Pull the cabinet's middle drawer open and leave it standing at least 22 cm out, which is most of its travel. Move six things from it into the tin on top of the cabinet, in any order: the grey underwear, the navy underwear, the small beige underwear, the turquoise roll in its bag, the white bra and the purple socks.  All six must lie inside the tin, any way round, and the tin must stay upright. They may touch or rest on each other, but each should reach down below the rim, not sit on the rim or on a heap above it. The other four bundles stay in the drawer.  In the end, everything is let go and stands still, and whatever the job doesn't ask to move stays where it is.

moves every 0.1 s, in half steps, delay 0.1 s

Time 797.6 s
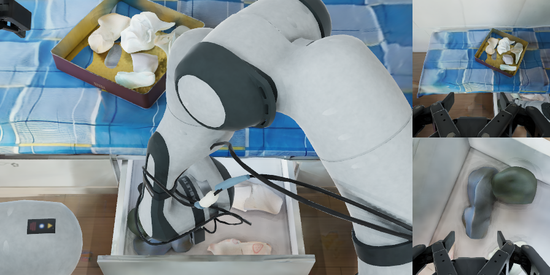C556 R489768367499600493456506590083e515598348 L417628391501588548600500498089e437580240

R497492492502504498505
R497492492502506498505
R495492487502506498500
R493492485502506498500
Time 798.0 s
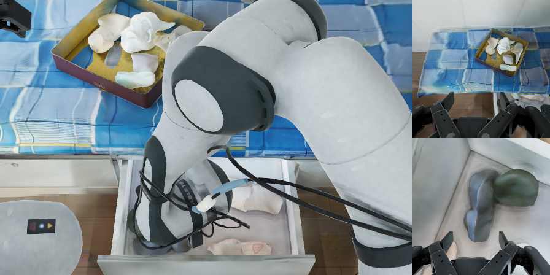C556 R488768366499600493458506591089e514597347 L417628391501588548600500498089e437580240

R495494487
R499494494
R502494498
R504494500
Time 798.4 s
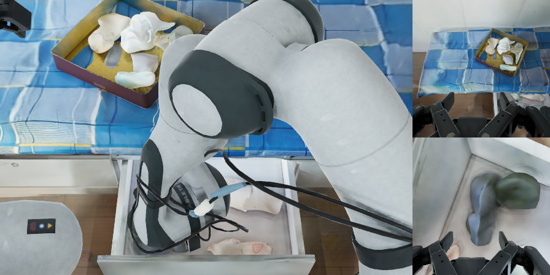C556 R487767364500600493460506591089e513597346 L417628391501588548600500498089e437580240

R504494500
R502494500
R502496500
R504496502
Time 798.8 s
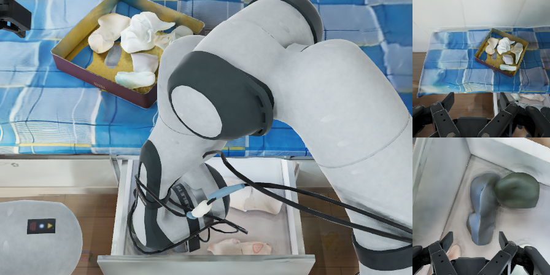C556 R487767364500600494461506592089e513597345 L417628391501588548600500498089e437580240

R504498504
R504500504
R502502504
hold
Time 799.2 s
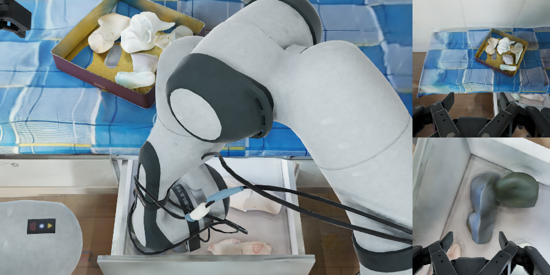C556 R488766364500600495461505592089e512596344 L417628391501588548600500498089e437580240

hold
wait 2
R490508499500504500500
R480514498500508500500
R474522499500510500500
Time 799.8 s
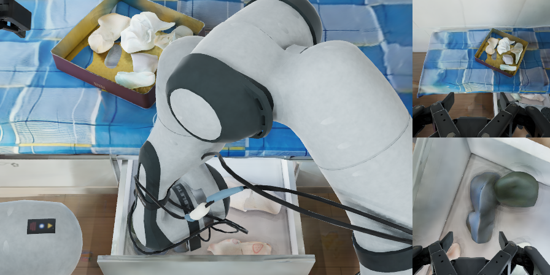C556 R488766364500600495461505592089e512597344 L417628391501588548600500498089e437580240

R470532499500510498500
R476542500498510498500
R484548498498508498500
R490546499498506498500
